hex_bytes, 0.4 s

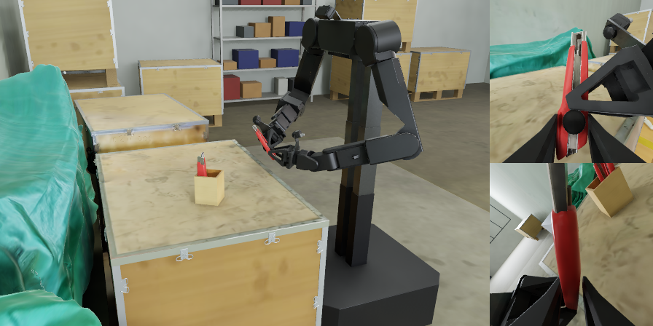R 87 509 1574, -25 21 -94, -68 66 33, 21. L 106 524 1558, -90 -8 43, 43 0 90, 31. Base. Camera 628, 0 34 94, 100 0 0

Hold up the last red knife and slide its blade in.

86F81D79A7F57AC81DC898077FD7F6800800800D95800800800
